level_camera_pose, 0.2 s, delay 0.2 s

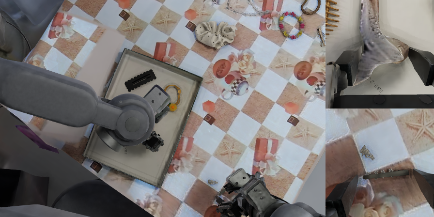R 162 1092 18, -25 93 28, 75 0 66, 76. L -44 1084 148, 6 100 6, 73 -1 -68, 61. Camera 1107, 0 98 19, 100 0 0
R540773255475593528575500566076 L489771287506600506573499432061

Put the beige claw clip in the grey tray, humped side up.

R540774255475593528575500566051 L489771288506600506573500432074
